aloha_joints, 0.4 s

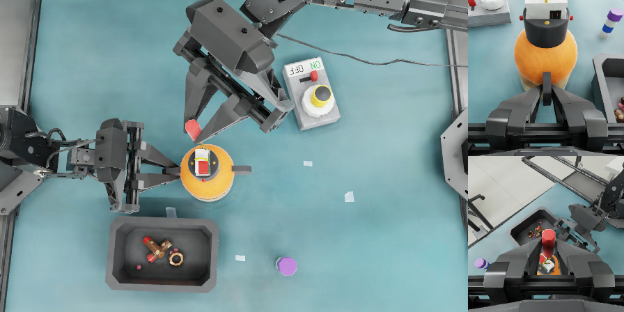R joints -15 15 -9 59 60 -81, -13 72 287, -64 57 -51, 68 73 -5, 15. L joints -8 2 71 -11 -46 2, -32 132 65, -2 -88 -48, -100 0 4, 10. Camera -151 35 781, 20 -2 -98, 0 -100 2
[-0.147, 0.041, 1.239, -0.184, -0.806, 0.036, 0.14, -0.257, 0.267, -0.153, 1.022, 1.040, -1.408, 0.22]

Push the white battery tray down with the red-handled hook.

[-0.147, 0.041, 1.239, -0.184, -0.806, 0.036, 0.00, -0.258, 0.282, -0.128, 1.061, 1.016, -1.450, 0.00]
